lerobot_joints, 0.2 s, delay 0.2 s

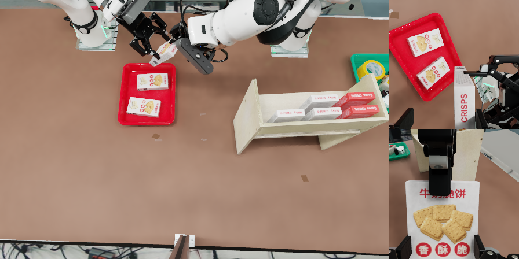R joints 38 -23 17 -147 72 169 -73, 348 -88 370, 36 70 -62, 90 -44 2, 75. L joints -23 9 -22 -100 -38 116 -3, 372 -31 398, -27 -57 -78, -36 -69 63, 80. Camera 866 21 1045, -32 0 -95, -2 100 1
{"right_j1.pos": 38.5, "right_j2.pos": -23.3, "right_j3.pos": 17.1, "right_j4.pos": -147.2, "right_j5.pos": 71.5, "right_j6.pos": 169.2, "right_j7.pos": -72.9, "right_grip.pos": 85, "left_j1.pos": -23.5, "left_j2.pos": 9.0, "left_j3.pos": -21.9, "left_j4.pos": -100.0, "left_j5.pos": -37.8, "left_j6.pos": 116.3, "left_j7.pos": -2.8, "left_grip.pos": 90}

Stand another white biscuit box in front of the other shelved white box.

{"right_j1.pos": 36.9, "right_j2.pos": -20.9, "right_j3.pos": 17.9, "right_j4.pos": -145.6, "right_j5.pos": 69.7, "right_j6.pos": 168.3, "right_j7.pos": -71.4, "right_grip.pos": 84, "left_j1.pos": -23.1, "left_j2.pos": 9.8, "left_j3.pos": -22.5, "left_j4.pos": -99.2, "left_j5.pos": -39.1, "left_j6.pos": 116.2, "left_j7.pos": -4.2, "left_grip.pos": 90}
